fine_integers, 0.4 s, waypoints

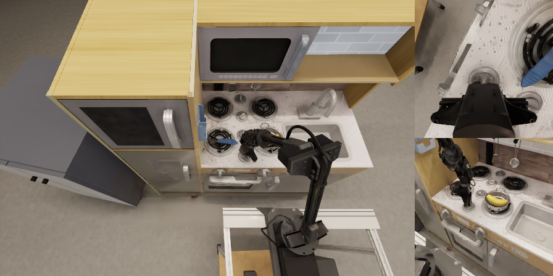R 292 91 30, 1 0 -100, 89 46 1, 9. Camera 6 250 767, 44 -1 -90, -3 -100 0
29197,9110,2952,16235,26854,77,897

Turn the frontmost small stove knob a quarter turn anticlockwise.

29035,9170,2876,4262,31077,89,0
